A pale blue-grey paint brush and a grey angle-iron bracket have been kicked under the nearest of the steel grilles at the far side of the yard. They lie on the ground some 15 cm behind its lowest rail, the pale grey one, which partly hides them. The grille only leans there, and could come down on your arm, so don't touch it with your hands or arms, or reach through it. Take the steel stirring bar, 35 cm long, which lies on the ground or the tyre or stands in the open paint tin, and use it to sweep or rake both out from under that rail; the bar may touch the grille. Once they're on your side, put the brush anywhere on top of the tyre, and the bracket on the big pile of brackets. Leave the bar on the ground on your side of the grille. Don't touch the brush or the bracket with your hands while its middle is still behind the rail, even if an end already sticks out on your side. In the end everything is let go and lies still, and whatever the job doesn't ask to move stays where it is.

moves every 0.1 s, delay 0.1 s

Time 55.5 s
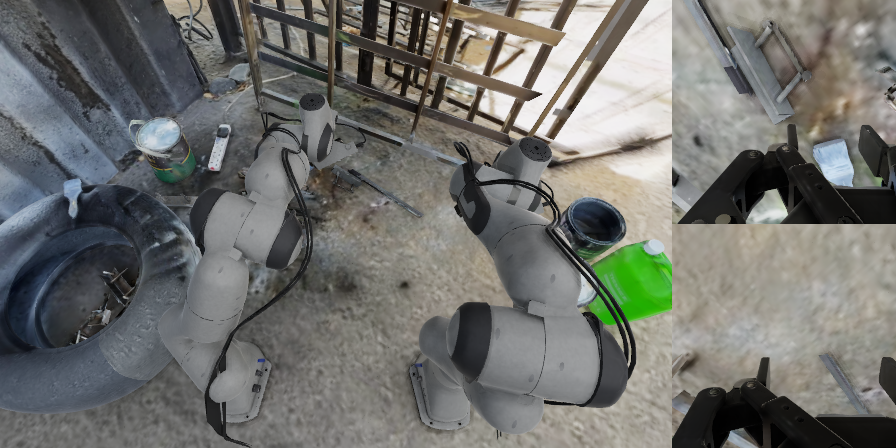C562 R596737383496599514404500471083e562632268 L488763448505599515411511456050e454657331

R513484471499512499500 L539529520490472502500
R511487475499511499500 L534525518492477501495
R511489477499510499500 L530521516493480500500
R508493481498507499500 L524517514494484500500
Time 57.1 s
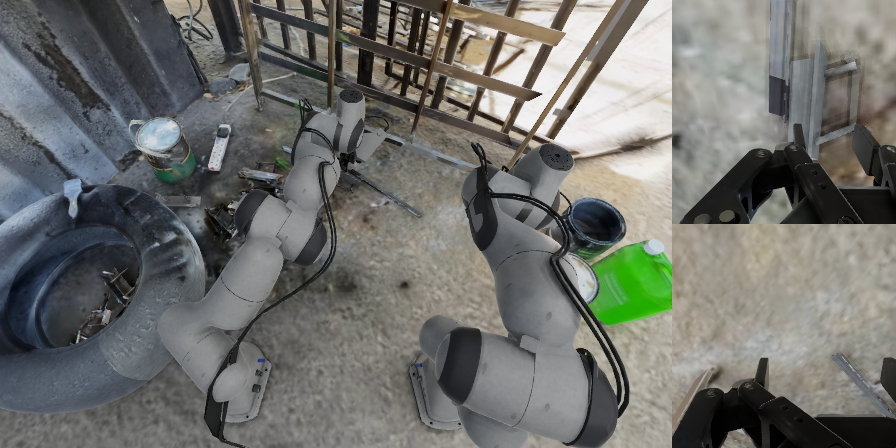C562 R601731375497599516401499483084e557634259 L506776454499600502439501421043e464682344

R502500493498502498500 L502502501497499498500
R501500494 L502502501497499498500
R501500495 L503502501497499498500
R502500496 L503502501497499498500
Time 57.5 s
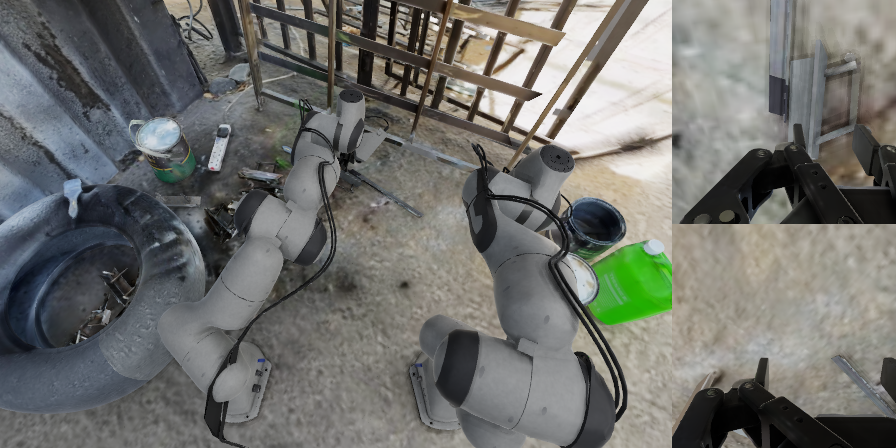C562 R601731374497599516401499485084e556635258 L506776454499600502439501421043e464682344

R502500496 L503502501497499498500
R502500496 L503502501497499498500
R502500496 L502502501497499498500
R501500496 L502502502
R501500497 L502501502
R502500498 L503501501
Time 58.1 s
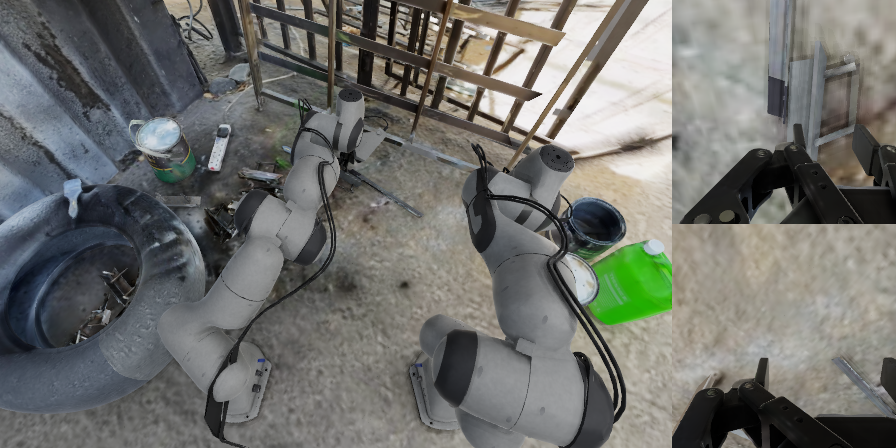C562 R601731374497599515401499485084e556635258 L506777454499600501440500420043e464683344

R502500498 L503500501
R502500498 L502500502
R502500498 L502500502
R502500498 L501500501
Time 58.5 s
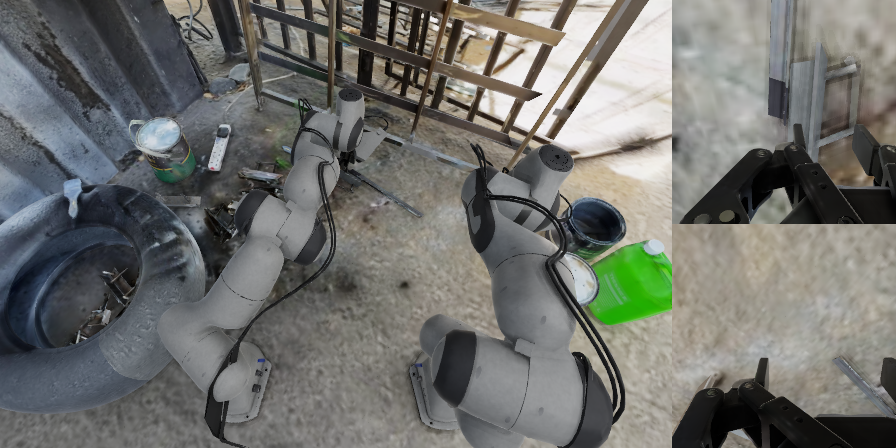C562 R601731374497599515401500486084e555635258 L506777454500600500440500420043e464684344

R502500498
R502500498
R502500499
hold
